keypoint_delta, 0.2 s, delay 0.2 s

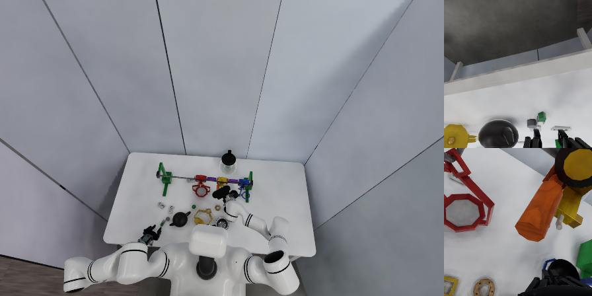R 83 1336 525, 2 83 56, 86 -30 41, 4. L -322 1359 343, 31 61 73, -92 0 39, 25. Camera 1409, 2 84 54, 100 -3 0

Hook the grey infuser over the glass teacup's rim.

R501498502504499502496501499 L499509501499499503507499498
